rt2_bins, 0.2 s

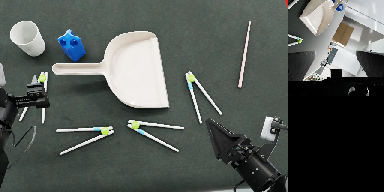R 377 -134 175, 85 50 -18, -7 44 89, 85. L 510 282 162, 87 3 -50, -4 100 -1, 85. Camera 264 18 707, 33 -3 -94, -8 -100 0

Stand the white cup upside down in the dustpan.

0 134 133 127 140 137 132 0 140 130 124 128 135 129 0
